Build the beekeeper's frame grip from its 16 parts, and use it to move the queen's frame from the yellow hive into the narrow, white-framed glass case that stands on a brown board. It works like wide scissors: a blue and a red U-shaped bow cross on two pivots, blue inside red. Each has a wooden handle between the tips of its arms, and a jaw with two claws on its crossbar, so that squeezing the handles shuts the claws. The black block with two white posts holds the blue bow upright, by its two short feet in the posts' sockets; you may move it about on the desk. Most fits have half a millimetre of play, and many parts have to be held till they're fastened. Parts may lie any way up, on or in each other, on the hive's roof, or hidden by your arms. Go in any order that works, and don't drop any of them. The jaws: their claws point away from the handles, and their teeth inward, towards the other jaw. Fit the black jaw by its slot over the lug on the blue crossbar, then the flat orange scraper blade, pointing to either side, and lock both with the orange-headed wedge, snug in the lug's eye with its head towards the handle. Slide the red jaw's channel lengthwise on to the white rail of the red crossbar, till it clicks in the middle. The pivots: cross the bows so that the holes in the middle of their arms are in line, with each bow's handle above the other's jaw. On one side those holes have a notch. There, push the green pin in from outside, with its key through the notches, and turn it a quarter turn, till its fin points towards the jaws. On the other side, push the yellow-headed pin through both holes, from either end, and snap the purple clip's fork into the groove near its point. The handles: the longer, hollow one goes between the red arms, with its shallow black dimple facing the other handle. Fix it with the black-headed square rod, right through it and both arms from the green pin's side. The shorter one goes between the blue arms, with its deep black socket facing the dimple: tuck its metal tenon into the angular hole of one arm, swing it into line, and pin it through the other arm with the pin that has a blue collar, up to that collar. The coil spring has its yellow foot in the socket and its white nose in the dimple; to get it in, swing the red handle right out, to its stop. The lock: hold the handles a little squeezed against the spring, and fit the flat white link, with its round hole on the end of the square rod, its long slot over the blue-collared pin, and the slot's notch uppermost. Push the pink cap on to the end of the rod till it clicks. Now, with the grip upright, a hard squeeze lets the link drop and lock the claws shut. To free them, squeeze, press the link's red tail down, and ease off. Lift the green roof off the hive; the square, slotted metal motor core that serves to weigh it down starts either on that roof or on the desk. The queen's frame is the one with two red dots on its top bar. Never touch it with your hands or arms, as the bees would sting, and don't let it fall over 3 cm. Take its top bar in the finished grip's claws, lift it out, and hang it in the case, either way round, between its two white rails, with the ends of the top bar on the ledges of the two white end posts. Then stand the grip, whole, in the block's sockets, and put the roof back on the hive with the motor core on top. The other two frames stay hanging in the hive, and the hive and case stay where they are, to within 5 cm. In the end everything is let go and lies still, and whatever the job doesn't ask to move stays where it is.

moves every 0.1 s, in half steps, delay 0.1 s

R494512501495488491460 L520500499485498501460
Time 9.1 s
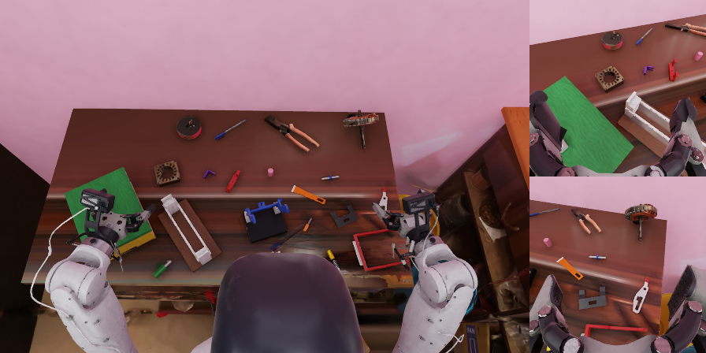C564 R586722352468523592594499533115e587752230 L418722346522529593597499478115e431748230

R487524502492476480460 L540502500469496500460
R488530504490472476460 L557490502467496501460
R488530504490472476460 L557488502468496503460e434476552
R488530504490472476465 L557488502468498503460e401460548
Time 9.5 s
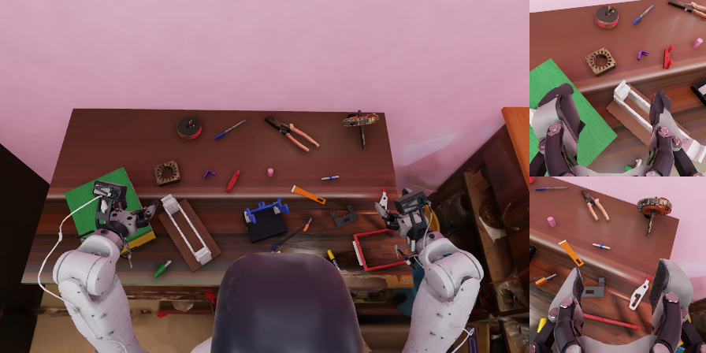C564 R583728352457533584586488549063e594749232 L426723345518549585598494483064e422744237

R487530502488470477479 L554494499464498505460
R487530502488470477493 L554494499463496503476
R488530504490472476500e574452514 L546500499462496506489e337344559
R487530505490472476500e576446513 L543502500463496508500
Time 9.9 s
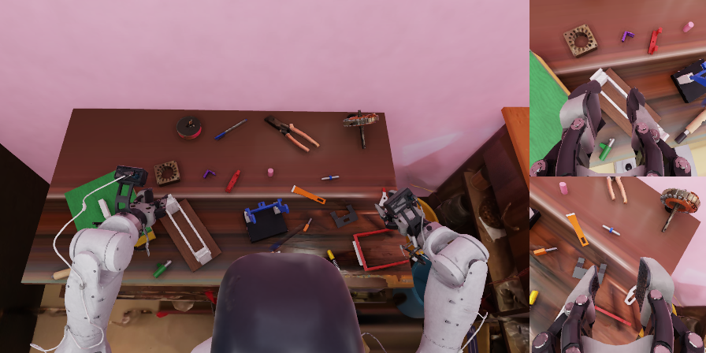C564 R580735351447547571572479567042e606743236 L439723344517570569599488487025e398726248

R487534502489470474500 L539498502464494509500
R487532502490470476500 L546496501464494505500e462352584
R488530504490472476500e556440530 L543494505467492506500
R488528504490472476500e557434532 L548494507467490506500
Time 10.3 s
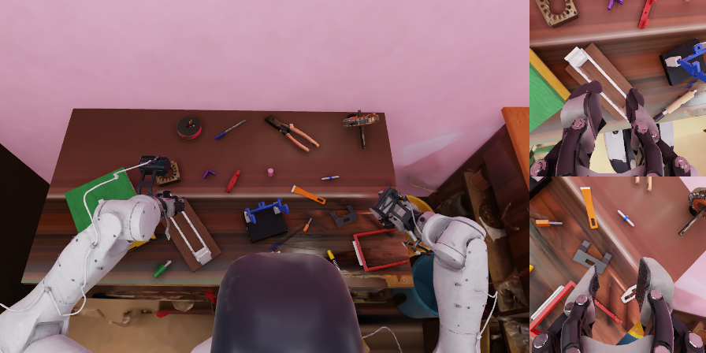C564 R577743350443562553549474583042e618731242 L450724343513588546599488496025e387695265

R491530500489470474500 L557494502466490504500
R489528501490472476500 L562496502469490505500
R491526505491474478500 L566500502471488506500
R493516504493484486500e540426525 L543500505479496504500
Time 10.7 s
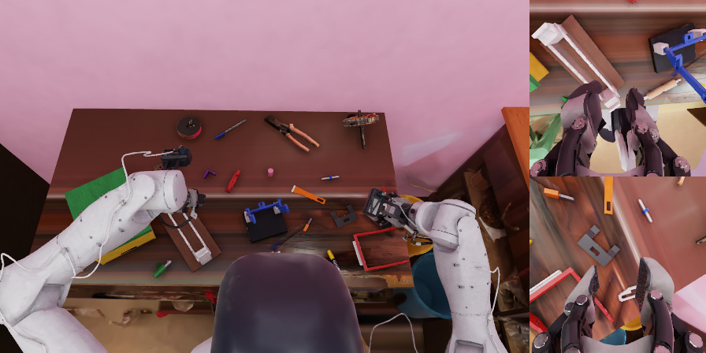C564 R573749350443573539530474592042e625722247 L462725342510596526599489504025e392681277

R507508501497494490500 L513496507493498504500
L499498503
Le499486498
Le499488498
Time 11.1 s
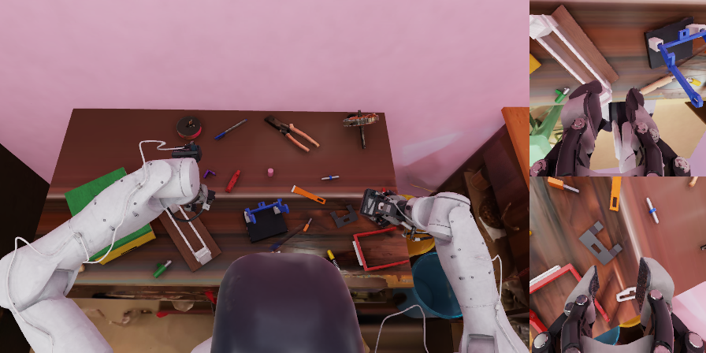C564 R574750349445575537526474593042e629714250 L464725343508597523599491505025e396674281

Le499488498
R498510501496492493500 L499470494497498499500
R494518501493482486500 L497442486497496499500
R499518503494482483500e523412536 L493432495501494502500
R502518504494480480500 L519464497496486506500e542340481
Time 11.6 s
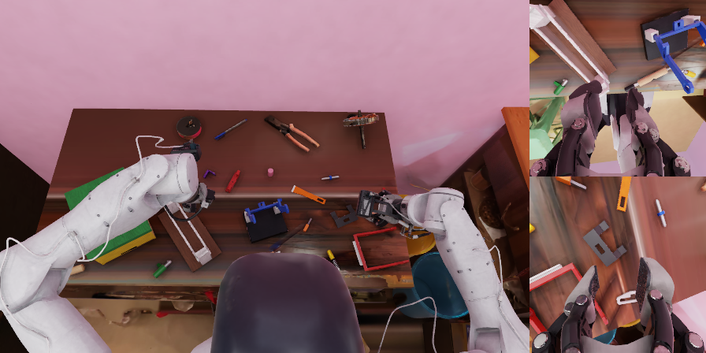C564 R573753349447580529515476596042e631705254 L465717339510598519599489506025e398663280

R497520504494478479500 L547492496493482508500e587324489
R500514504493482481500e499414546 L538500499494482510500e583366496
R503514505494480480500e490406550 L536512509494480510500e589402504
R499514507494478479500e478402558 L540526513494484510500
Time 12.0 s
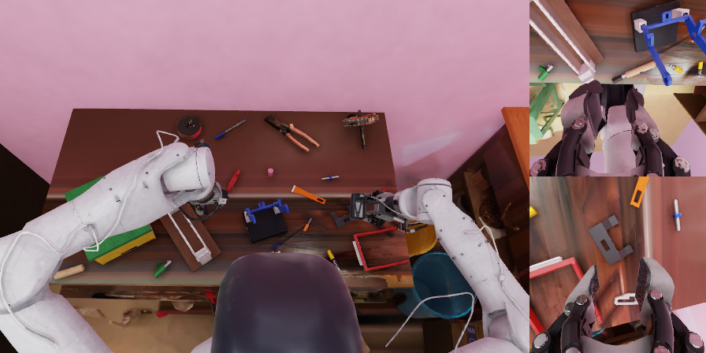C564 R571758348453587517499481598042e630688263 L476719338505599513598493518025e412642280

R499512507494478479500e474414554 L541532506495490507500
R502512508495478478500e463418555 L548532502494490505500e575476520
R499514507494478479500 L553536502491488505500e584480520
R497516504495482482500 L547532505494490505500
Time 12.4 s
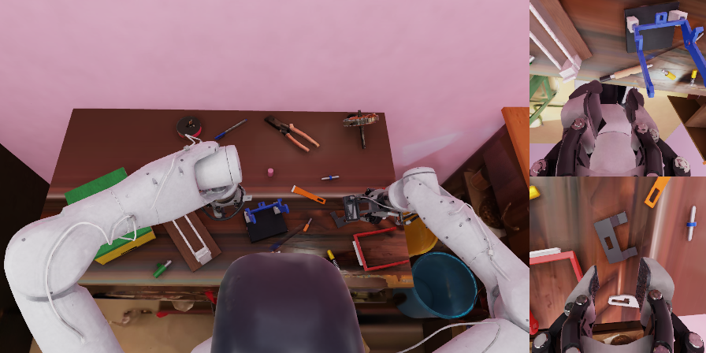C564 R571762348462592507483486598042e625675272 L485725337502600507597496525025e424637284

R497514504496484484500 L539528505495490503500
R496514502494486488500e462462535 L537526501494492501500
R495510503495488489500 L530522502495494503500e556496507
R500508504497490490500 L524518503497494504500e551494503
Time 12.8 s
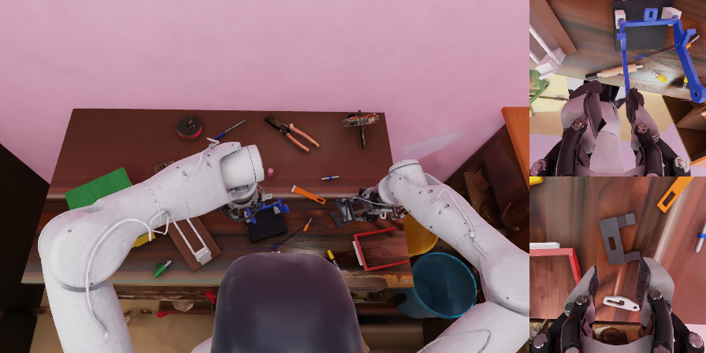C564 R571765348470595500473491596042e618668279 L493730337501600502595499531025e436637287

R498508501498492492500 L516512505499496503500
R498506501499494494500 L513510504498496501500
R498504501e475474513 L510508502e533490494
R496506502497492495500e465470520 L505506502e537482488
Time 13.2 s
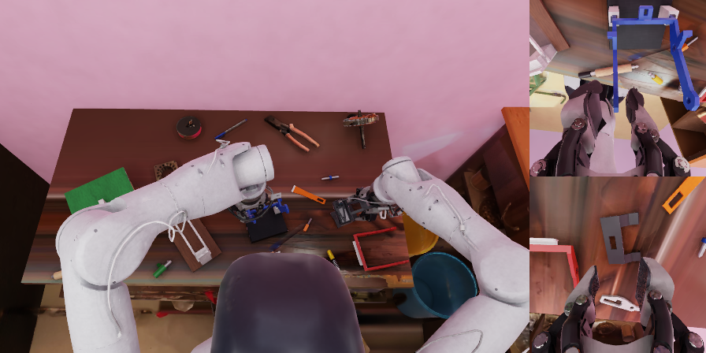C564 R570766347473596498468493595042e614665283 L496733337500600500594500533025e442636287

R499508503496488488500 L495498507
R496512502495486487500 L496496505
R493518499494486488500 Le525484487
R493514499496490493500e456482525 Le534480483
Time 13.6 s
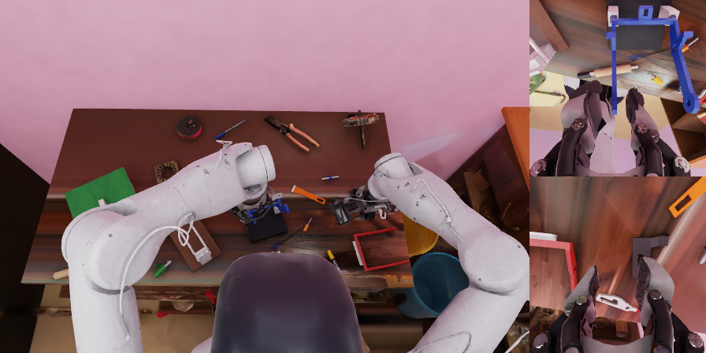C564 R571768348481598493460499592042e608662286 L496733337500600500594500534025e446634285

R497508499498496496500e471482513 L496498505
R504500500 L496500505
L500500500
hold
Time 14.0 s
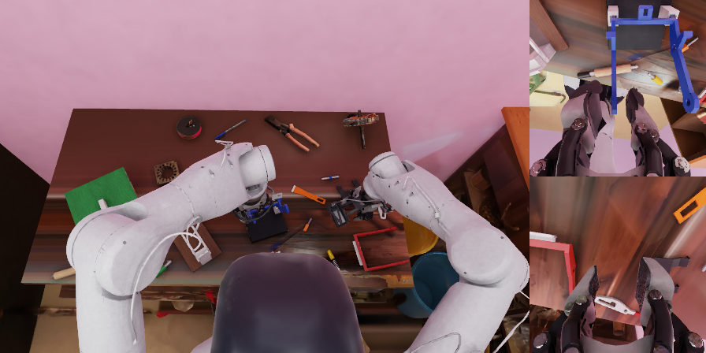C564 R570769348483598492458500591042e603661289 L496733337499600501594501534025e450632284

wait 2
R507504530506500495500
R516510557512502489500
R517512563514502488500
R508510538508502494500e463496519
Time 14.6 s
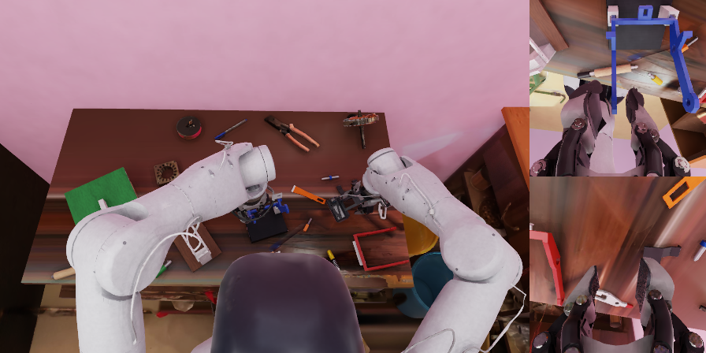C564 R573770356488599498459497591042e600661291 L496732337499600501594501534025e450632284

R506508533506502495500e460492518
R514506531505502493500
R510506533506502495500
R507508523504500495500
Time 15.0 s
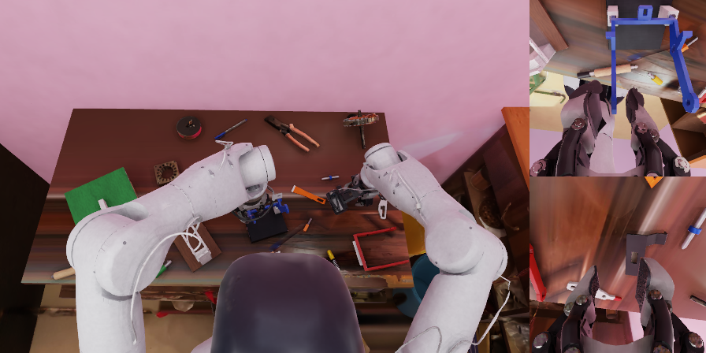C564 R575771363492600503460494592042e594661294 L496732337499600501594500533025e450632284

R506508520505500497500e470498511
R505506518e467494510
R508502516502500495500
R506502517504502495500
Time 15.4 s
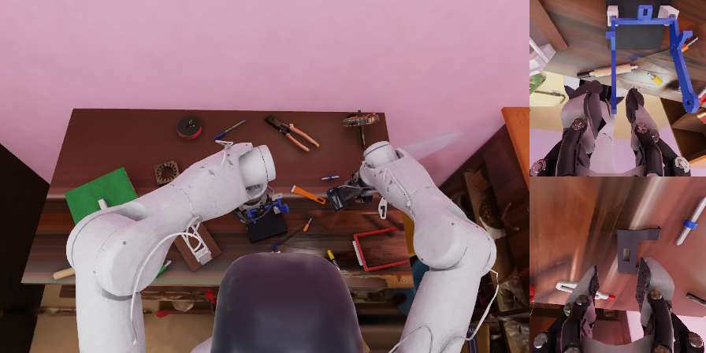C564 R576772367494600506461492592042e590662296 L496732337499600501594500533025e450632284

R504506512
R503506510502500499500
R501504506e482498505
R501504502e484496504
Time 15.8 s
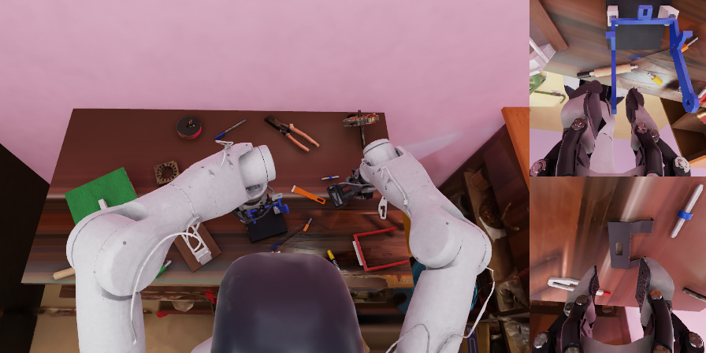C564 R576773369495600507461491592042e588662297 L496732337499600501594500533025e450632284

hold
hold
hold
hold
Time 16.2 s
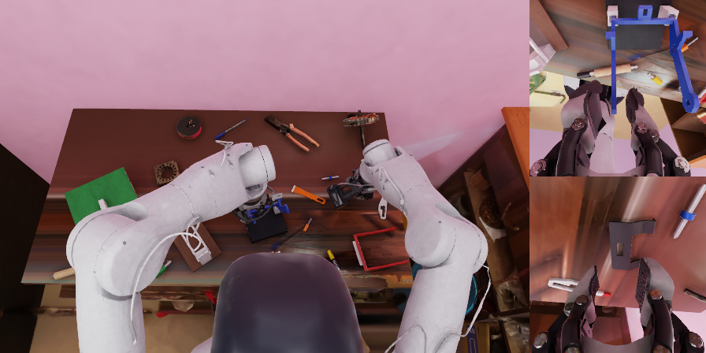C564 R577773369495600507461492592042e586663297 L496732337499600501594500533025e450632284

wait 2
R497520504 L499522503501502502500
R499536507 L499538503
R499544503 L499546498
R496538502 L497540499499500503500e534504501
R496522500 L499524498e540496491
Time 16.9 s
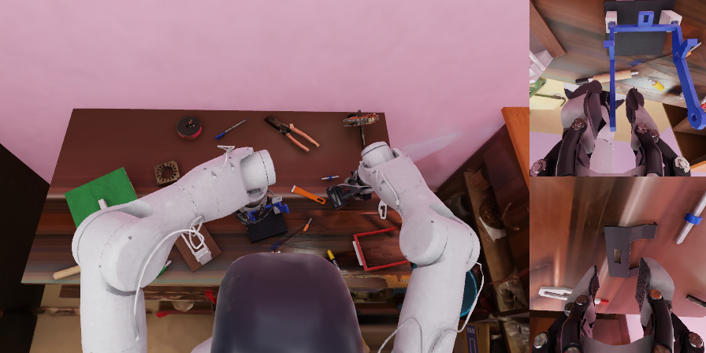C564 R577779371496600508461491592042e585667299 L497740338500600501594500533025e451634285

R496514497 L492514502
R497510499e482500505 L495514503
R497510499e480502506 L497520499501502502500
R502510499 L499520498e520504499
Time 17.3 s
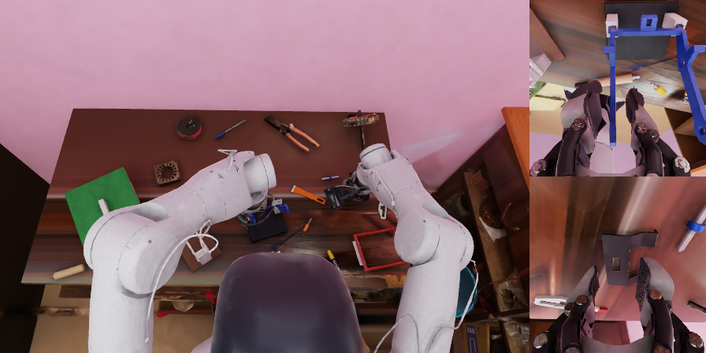C564 R577781371495600507461491591042e583668300 L496743338498600502595501532025e456634285

R502510499 L499518498e521502498
R498514496 L496516500
R499516498 L496514502
R499512498500500500460 L497510499498500501475
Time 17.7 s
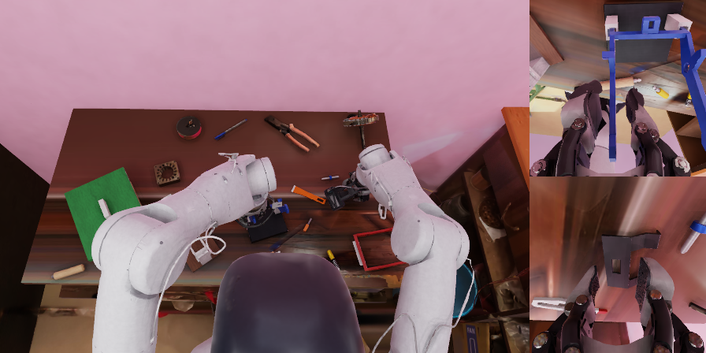C564 R577782371495600508461491591036e582669300 L496745338498600502595501532019e458635285

R498508496500500500460 L499506498498500501475
R497506495498500501472 L500502500501500502487
R497506495498500501476 L501502502501500502495
R500506496498500501476 L501502502500500500495
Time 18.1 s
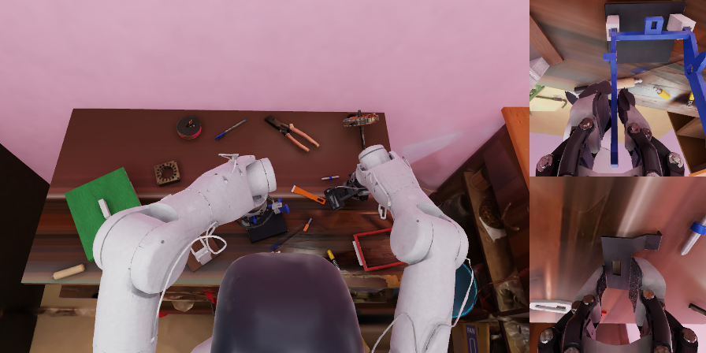C564 R577782371495600508461491591025e582670300 L496746338497600502595502532006e458635285

R500506496497500499476 L501502502500500500495
R500506496e492500502
R499506494
R499506494
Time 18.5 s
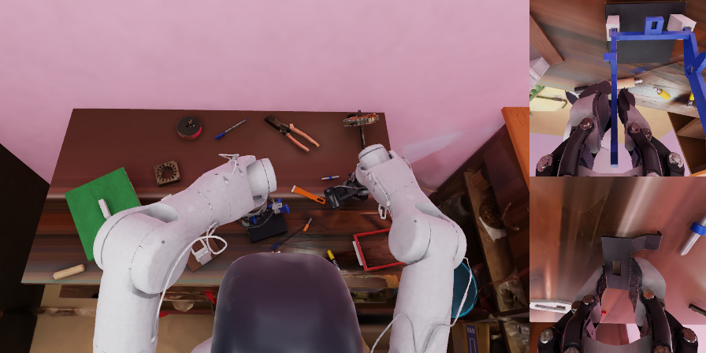C564 R577782372496600508460491591025e582670300 L496746338497600502595502532006e458635285

R499506494
R499506494
R499506494
R499506494
R499506494
R499506494
R500504496
R500504496
R500504496
R500504496
R500504496 L500488500
R500504496 L500474500
R500504496 L500460500
R500504496 L499456503
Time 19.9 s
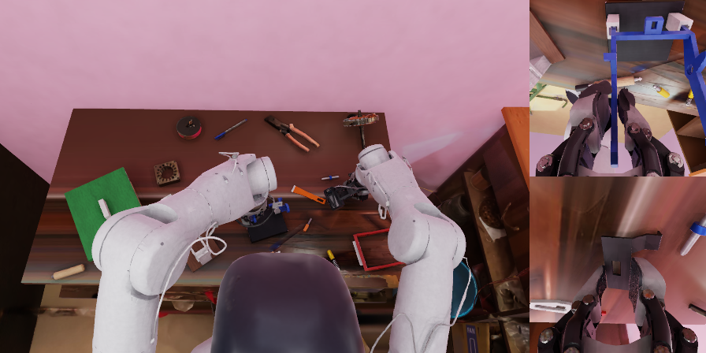C564 R577782371495600508460491591025e581669300 L496742338497600502595502532006e458633283

R500480496 L499460503511508499495
R498454496 L500464504520516499495
R486432498507508505490 L499480498522520500495
R475420504516518510490 L497494499522522500494
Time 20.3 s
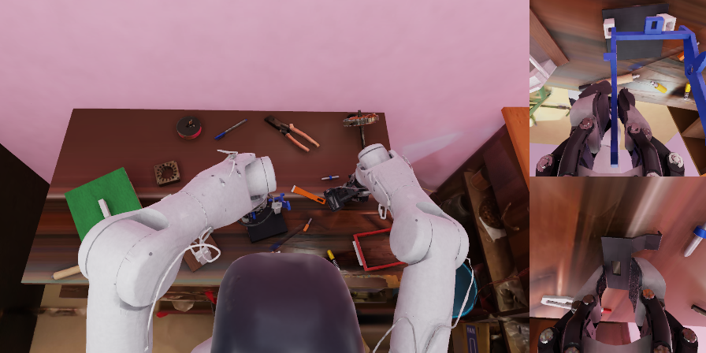C564 R574776368494600508465490593025e582663298 L496736339499599516598498521006e455627279

R473434500512516510490e505434475 L495500496518516500495
R468436499512516510490e501440475 L495500496518516500495
R465432498514520511490 L497500499521518501495
R467436497513520511490 L496502497516516501495
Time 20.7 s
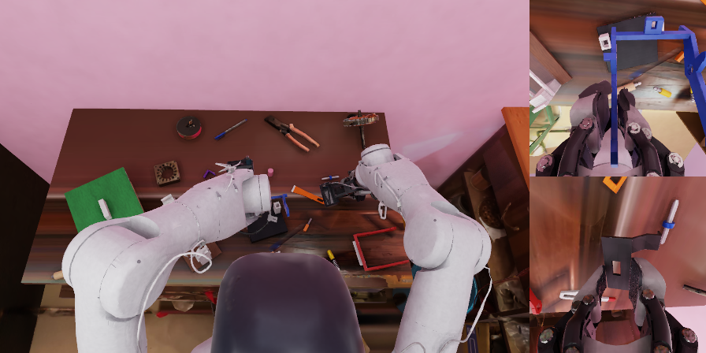C564 R567765366488598515479482596025e584651293 L496736340502596529600495508006e453624275

R465434498511520512490 L496502497518516500495
R461432495508524512490 L496502500521518501495
R464434496508520512490 L495502496518518500495
R462434497507520510490 L495502496518516500495
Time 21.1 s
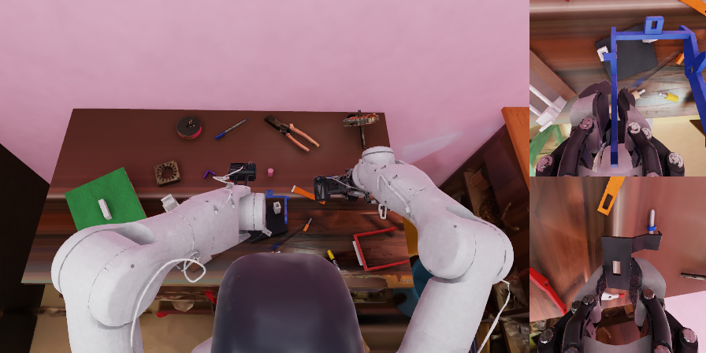C564 R559755364483596520496479598025e585642287 L496736340507591542600494495006e452622273

R461430493504524512490 L493502499521518501495
R462432497505520509490e510466470 L493504499518516500495
R462434497503522510490e508472471 L492504497518516500495
R456432493498526514490 L493504499521518501495
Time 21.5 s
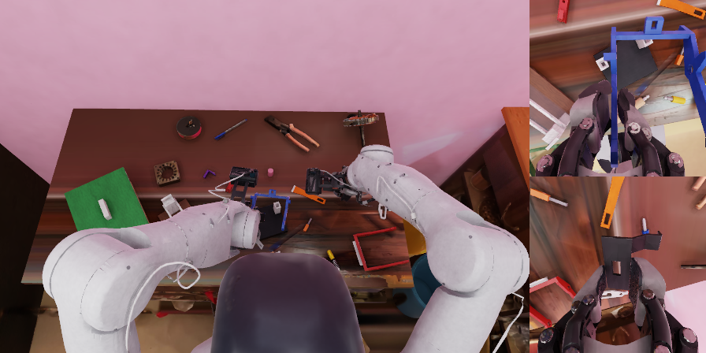C564 R552746361480595522512480597025e584636283 L496736341513584552599495483006e450621272

R462436497498520510490 L494504496516516501494e486500503
R458446492497520511490 L492504497521518501495e483504506
R450452485491526514490 L495506498527522500495
R445464485485528514490 L493512495525524501495
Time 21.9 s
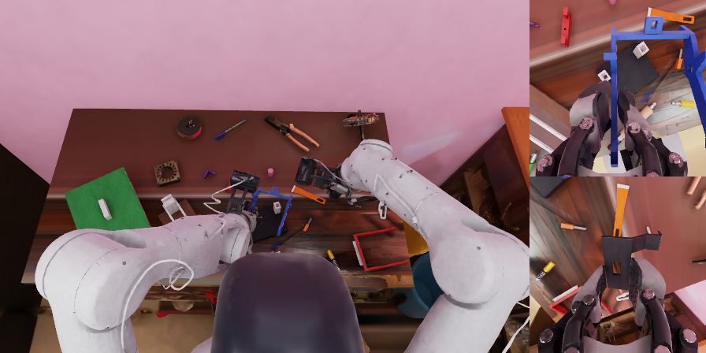C564 R543737357474595520530489595025e583633280 L496736342522574564595499469006e449621273

R444476486482526514490e494504505 L491512496525526501495
R445488485479522515490e499514516 L491512496527526500495
R444492484475520517490 L488514495525524501495
R448492486474518515490 L491514496526524502495
